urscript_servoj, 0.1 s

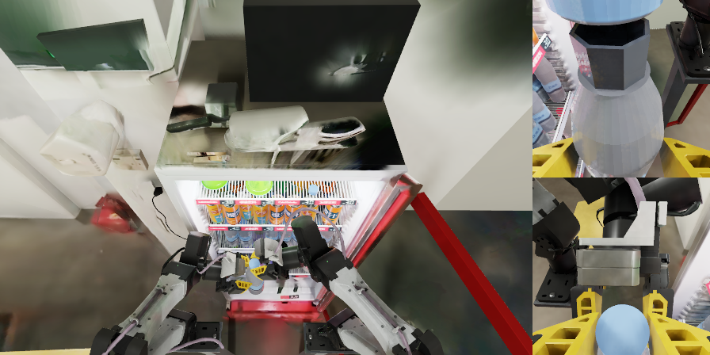R joints 31 59 39 -23 -53 -37, 155 20 665, -3 92 -40, 100 4 1, 29. L joints -14 58 22 -23 62 56, 153 43 577, 3 -91 -41, -100 -3 0, 51. Camera -99 -22 1448, 57 1 -82, 1 -100 -1
servoj([0.5368, 1.0227, 0.6819, -0.4031, -0.9257, -0.6439]) # right
rq_move(178) # right
servoj([-0.2415, 1.0206, 0.3825, -0.4008, 1.0816, 0.9761]) # left
rq_move(118) # left

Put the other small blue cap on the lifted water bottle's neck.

servoj([0.5420, 1.0194, 0.6627, -0.3768, -0.9245, -0.6404]) # right
rq_move(255) # right
rq_move(224) # left
